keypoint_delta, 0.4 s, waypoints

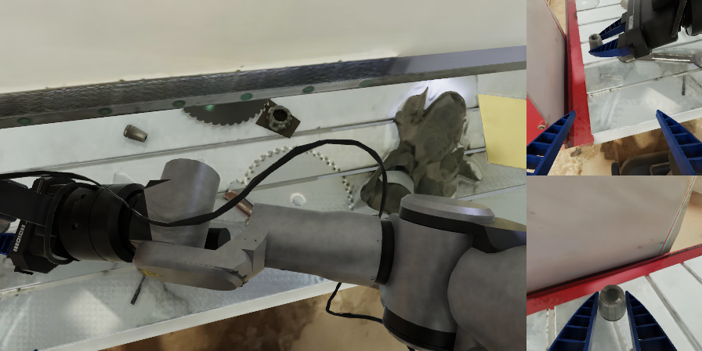R -268 552 138, -88 47 10, 11 0 99, 32. L -225 517 -30, -1 60 80, 100 1 1, 102. Camera 603, 16 91 38, 99 -17 0

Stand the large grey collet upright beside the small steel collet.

R620499571515499596519500529 L500500500
